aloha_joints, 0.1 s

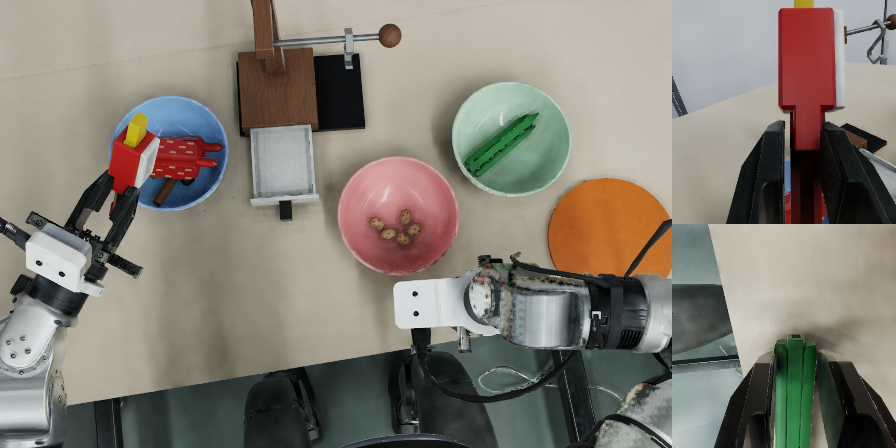R joints -70 -62 67 -41 55 77 21, 182 -115 13, 0 13 -99, 100 -10 -1, 22. L joints -3 62 8 -8 -55 -5 -30, 331 200 180, 82 -57 5, -56 -81 -14, 15. Camera 146 27 816, 19 -2 -98, -12 -99 0
[-0.058, 1.086, 0.144, -0.134, -0.960, -0.083, -0.526, 0.18, -1.222, -1.090, 1.162, -0.708, 0.958, 1.349, 0.364, 0.27]

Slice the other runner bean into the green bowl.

[-0.058, 1.086, 0.144, -0.134, -0.960, -0.083, -0.526, 0.00, -1.313, -1.137, 1.083, -0.753, 1.059, 1.414, 0.416, 0.20]
